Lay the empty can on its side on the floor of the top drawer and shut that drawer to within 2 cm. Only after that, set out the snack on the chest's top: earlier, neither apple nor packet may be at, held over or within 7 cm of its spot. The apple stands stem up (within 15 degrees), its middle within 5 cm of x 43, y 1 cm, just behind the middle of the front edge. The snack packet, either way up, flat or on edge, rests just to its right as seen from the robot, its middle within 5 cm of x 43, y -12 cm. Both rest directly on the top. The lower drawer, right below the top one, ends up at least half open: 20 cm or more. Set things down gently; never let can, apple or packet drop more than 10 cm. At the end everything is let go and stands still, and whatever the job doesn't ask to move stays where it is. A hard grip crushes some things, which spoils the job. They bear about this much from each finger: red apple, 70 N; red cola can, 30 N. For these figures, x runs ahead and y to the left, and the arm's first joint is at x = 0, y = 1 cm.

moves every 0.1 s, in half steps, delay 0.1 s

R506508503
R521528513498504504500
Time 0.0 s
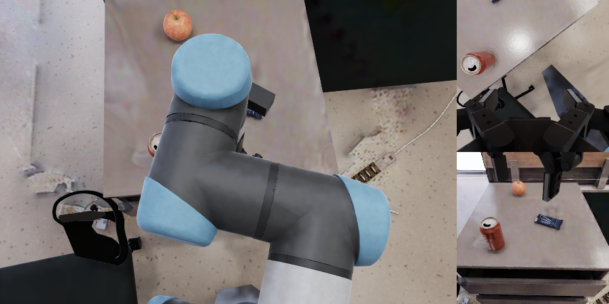C572 R497653295500600498586499448085

R543560526495510509500
R574602536492518517500
R606644541489526525500
R634682537490532533500
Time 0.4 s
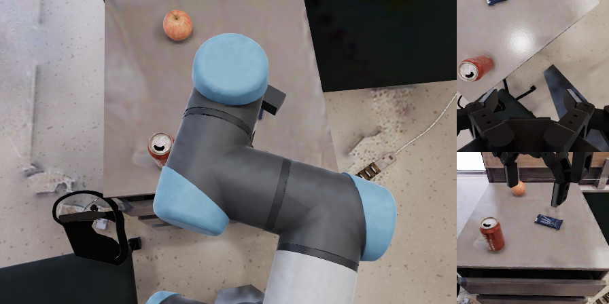C572 R503661299496600497583502444085

R657712522491538539500
R626672510494532533500
R630686490497536536500
R633696468503540541500
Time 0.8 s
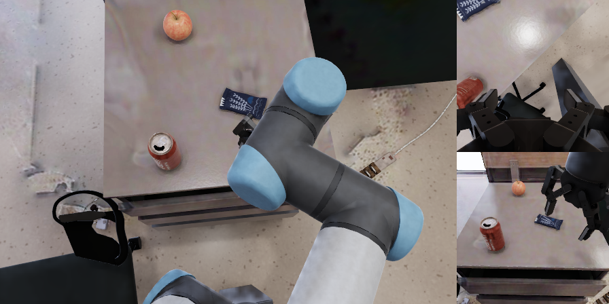C572 R520683302481598495573511433085

R636716446508548545500
R605672449509540537500
R595672433513544538500
R580666423520548537500
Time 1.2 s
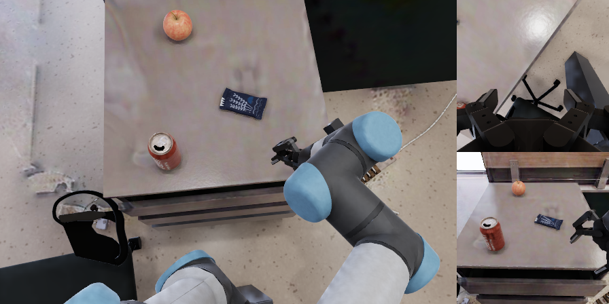C572 R536706297465594503557524422085

R569666414526554537500
R556656410532558536500
R537636416534558533500
R521612428535556529500
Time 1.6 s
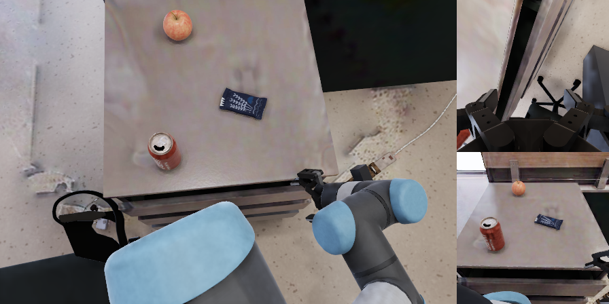C572 R545725288454586522534540415085

R509586443531550522500
R501562458526542515500
R498540471521530511500
R494524483513520508500
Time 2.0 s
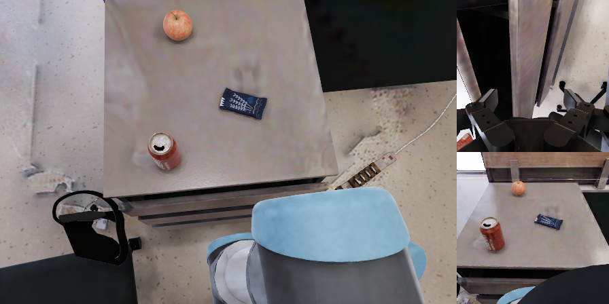C572 R547735281454578542514553416085

R493514491507512505500
R493508495504506502500
R492504497
R492502499
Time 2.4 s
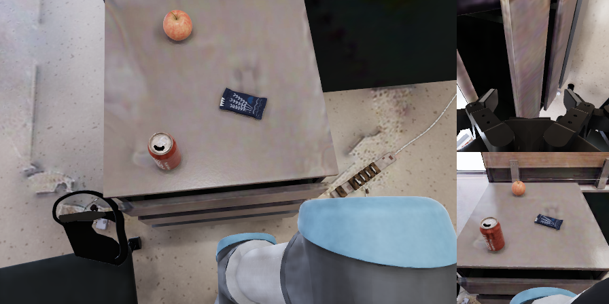C572 R547736280455576546509555417085

R494502499
R494500499
R496500500
hold
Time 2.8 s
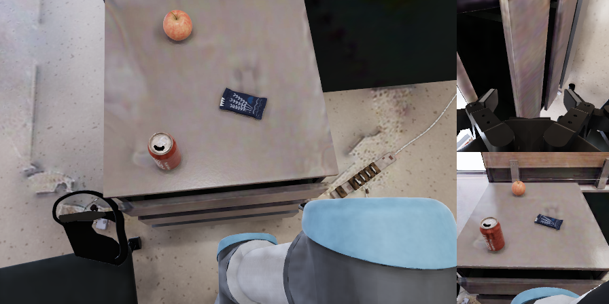C572 R547737280455576547508556417085

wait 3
R501510506502500500500
R500520512506502499500
R500530518508502499500
R498538520510502497500
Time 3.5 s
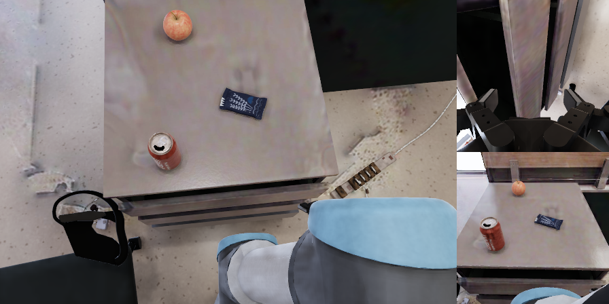C572 R546738280455575548508557418085

R495542522510502497500
R495544524510502497500
R493544523510502497500
R493544523510502497500
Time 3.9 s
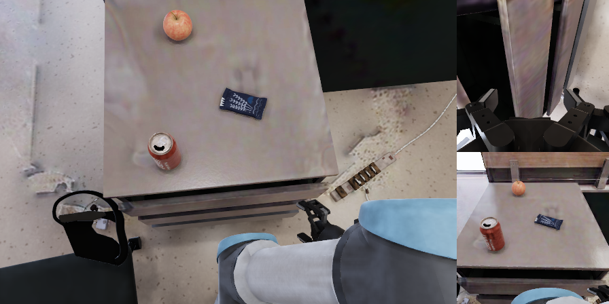C572 R546743283456574551508560420085

R493542523510502497500
R493542525510504497500
R493542527510504497500
R493542527508504497500
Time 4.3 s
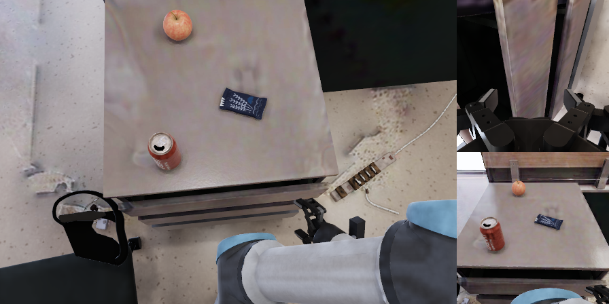C572 R546748286458572555508563423085

R493536523508502499500
R493532527506502499500
R492530531
R496530536
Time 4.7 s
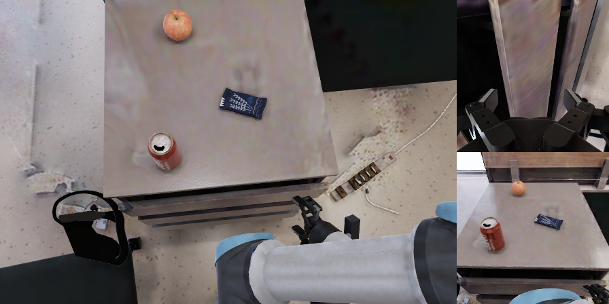C572 R545752289459571558507566425085

R495530540504500499500
R498524532
R498522534
R497520536
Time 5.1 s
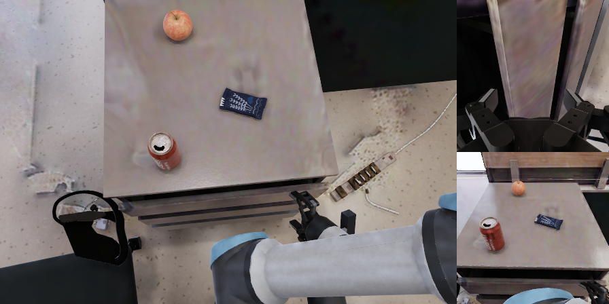C572 R544755293459570559507567426085

R497520540
R497520544
R497520544498500500500
R497526540494500499500
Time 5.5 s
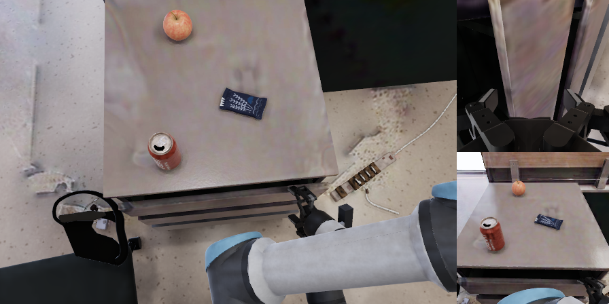C572 R544758297459570559508567426085

R498532534492500499500
R498538530488500499500
R498542528488500499500
R499544526486500498500
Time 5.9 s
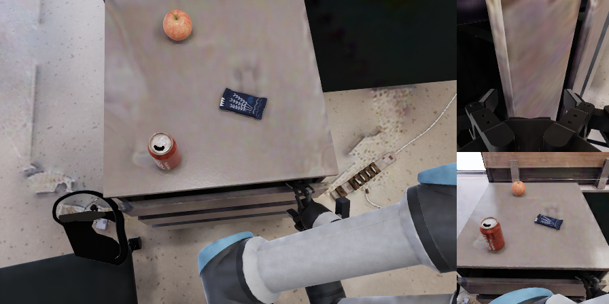C572 R543761301460572556508564423085

R499536520488500499500
R500524512492500499500
R502514502
R500508496
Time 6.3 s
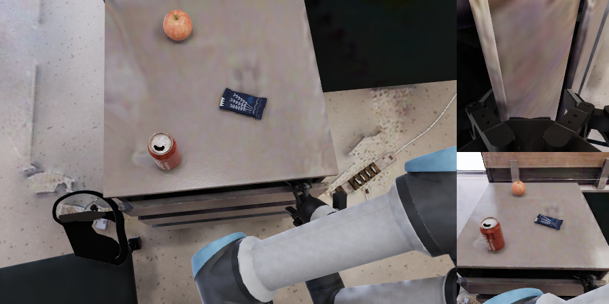C572 R543765303460575553508560421085

R501504492
R501502490498500500500
R501502488
R502500486
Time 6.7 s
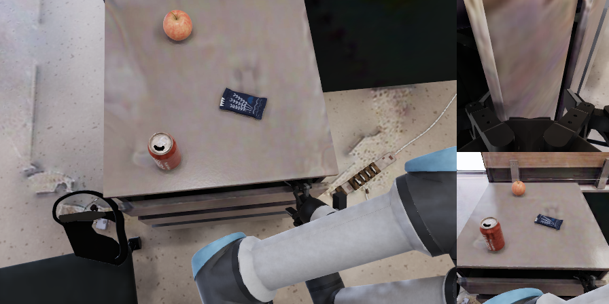C572 R543765303460575552508560420085

R502500486
R502498486496500500500
R500500500500500500500
hold
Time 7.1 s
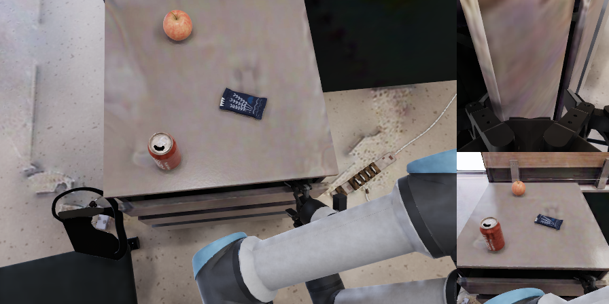C572 R543765302460575552508559420085

hold
hold
R500500496
R501500488496500500500
R502500482
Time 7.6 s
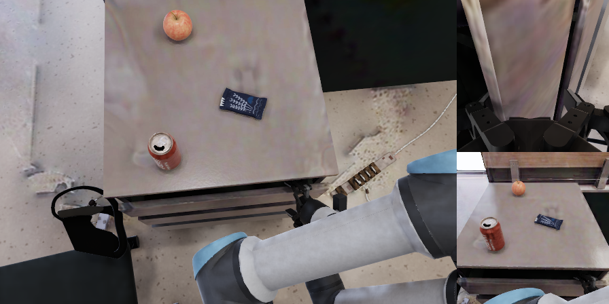C572 R543765302460575552508560420085

R503498476494500499500
R503498472492500499500
R503498472492500499500
R504496464484500500500
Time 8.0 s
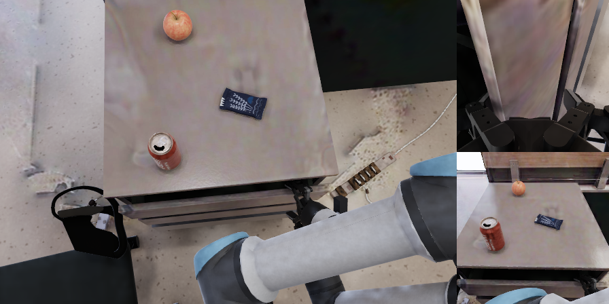C572 R544765299460577550508558419085

R505494458478500499500
R506494452472500500500
R504492450468498500500
R504492448470498500500
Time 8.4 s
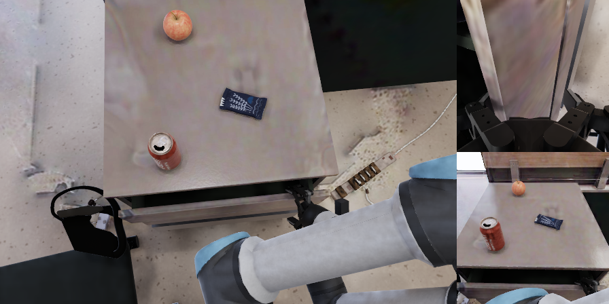C572 R544765294460581543508550414085

R506492448472498500500
R507492446472498500500
R507492446474500501500
R507492446474500501500
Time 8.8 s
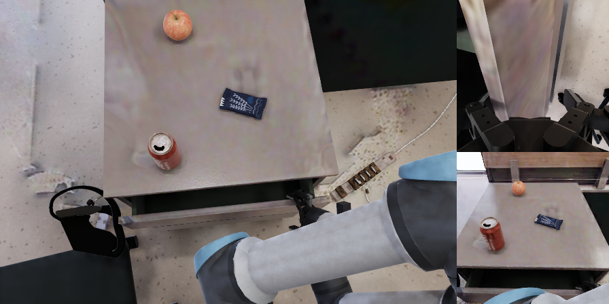C572 R545764289459585533509540409085

R506494448476500501500
R506494448478500499500
R506494448480500499500
R506494448480500499500
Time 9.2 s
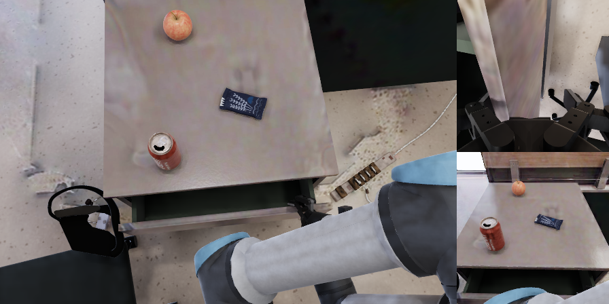C572 R545763283459588525509532406085

R507494446480500499500
R507494446480500499500
R507494444480500499500
R507492444480500499500
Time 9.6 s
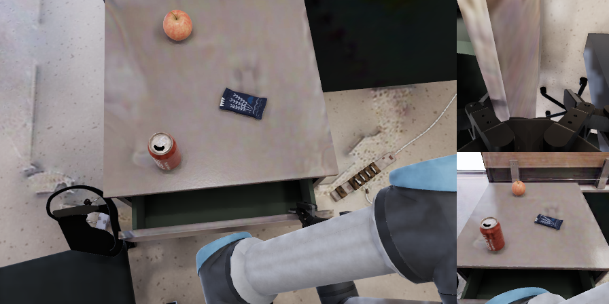C572 R546762277459589518510524403085

R506494454484500500500
R506494454484500500500
R506494454484500500500
R506494452482502500500
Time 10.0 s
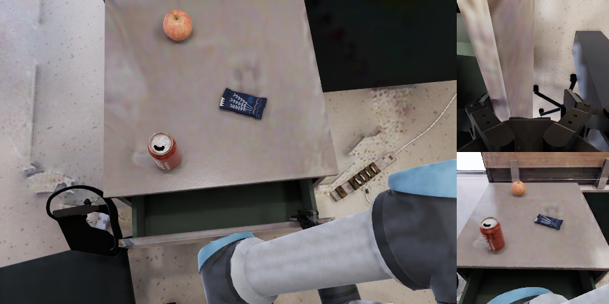C572 R546762271459590512510518402085

R506492448482502500500
R507492446480502501500
R507492446480500501500
R507492446480500499500
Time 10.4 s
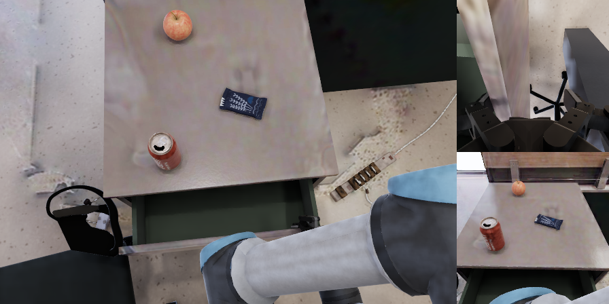C572 R547761266458591505510510401085

R505494456484500500500
R505494456484500500500
R506494454484500500500
R506492452482500500500
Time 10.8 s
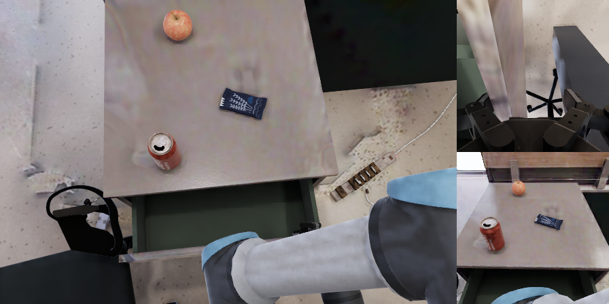C572 R547761260458591499510503401085

R506492448482500500500
R507492446482500500500
R507492446482502500500
R507492446480502499500
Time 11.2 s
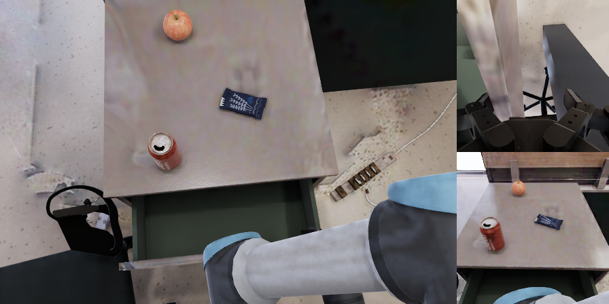C572 R548760255458590492510496401085

R505494456484502500500
R505492456484500500500
R506490454484500500500
R506490452482500500500
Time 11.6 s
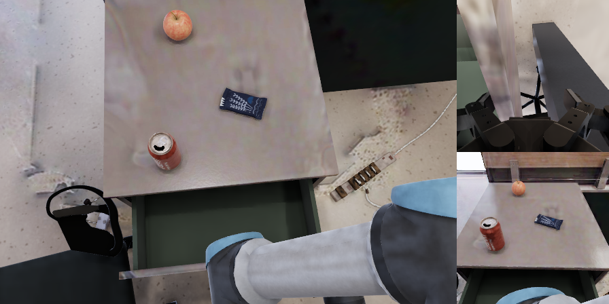C572 R549759249458590486510490401085

R505490458484500500500
R503482472488500500500
R501472488492500499500
R500462500
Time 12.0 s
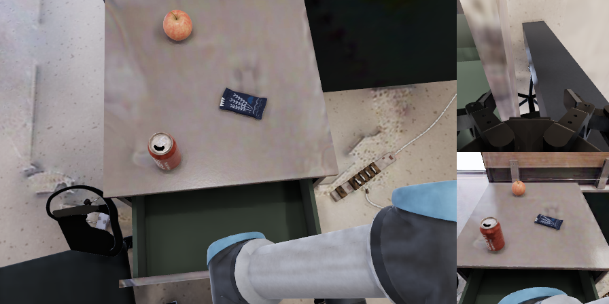C572 R549758245458589481510484402085

R499456508
R499464508
R501462510
R500462512
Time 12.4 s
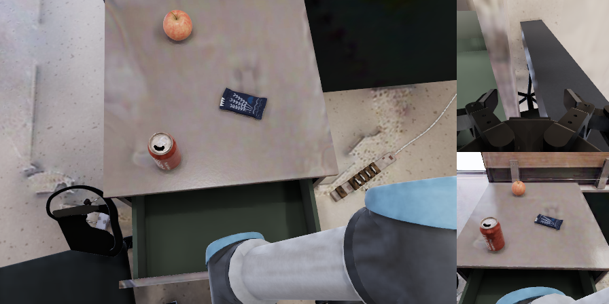C572 R548753246458588480510483402085

R502458514
R502456516
R502464514
R503474510
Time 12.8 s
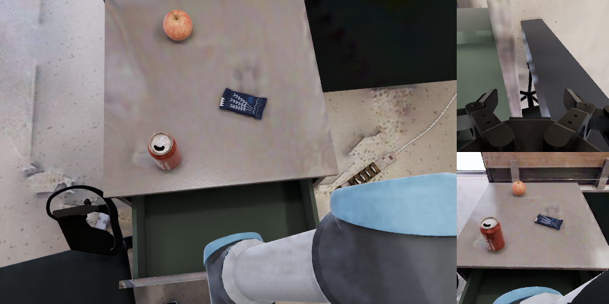C572 R548748247458588480510483402085

R503484506
R503490504
R504494502
R504496502
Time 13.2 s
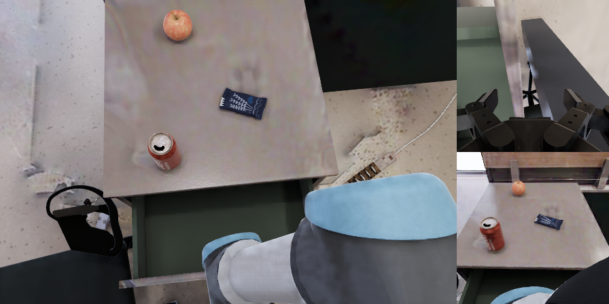C572 R548747248458588480510483402085

hold
hold
hold
hold
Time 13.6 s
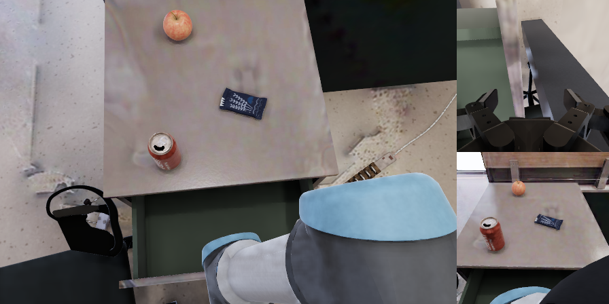C572 R549746248458589480510483402085

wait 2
R501496506496498498500
R502490516493496493500
R504482531489494489500
R506472545486490482500
R504462563483488476500
R500450579482486469500
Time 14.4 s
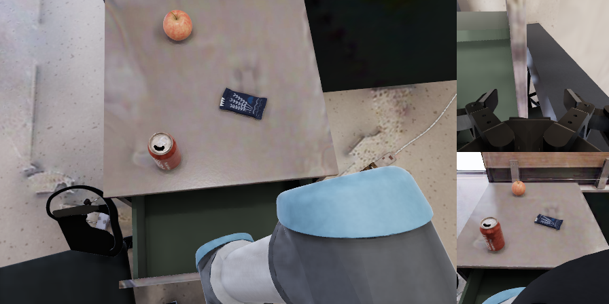C572 R549744252464590475512478403085

R490438596482484464500
R478426612483482458500
R462414626488482452500
R443402636492480449500
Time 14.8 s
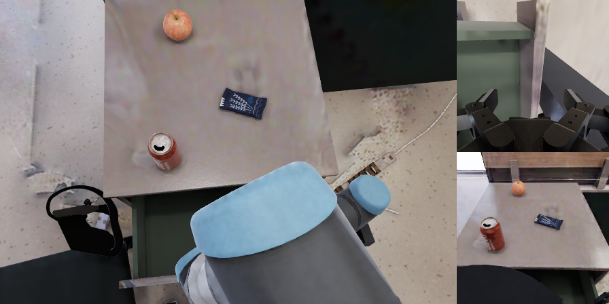C572 R548737264480592466514468406085

R420392641501480446500
R395382642507480444500
R372372637515480445500
R351366626523482446500
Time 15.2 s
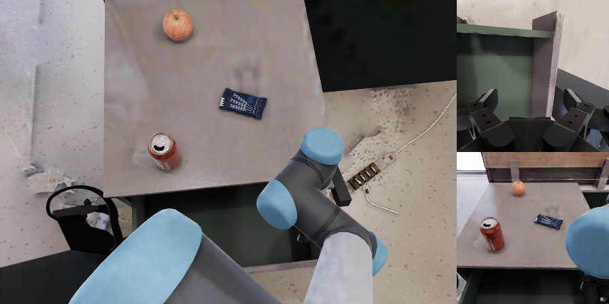C572 R539724281504594465514465408085

R333360612528482451500
R319358592534484456500
R312358571537484462500
R310362549540484469500
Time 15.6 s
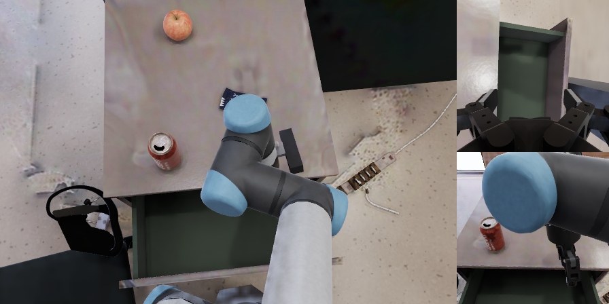C572 R519707295526594477515473405085

R317368529539486475500
R329376511539488481500
R347388499536488486500
R368404490532490490500
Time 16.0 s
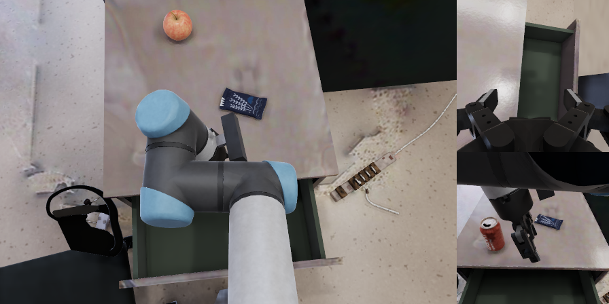C572 R497692299536593494518487403085

R395422487527492493500
R423444486519494496500
R453462490512496498500
R473478493506498499500
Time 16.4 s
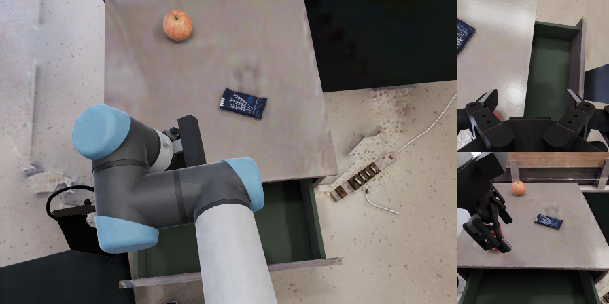C572 R485683297539592505521496402085

R486488496
R494494497
R498496498
hold
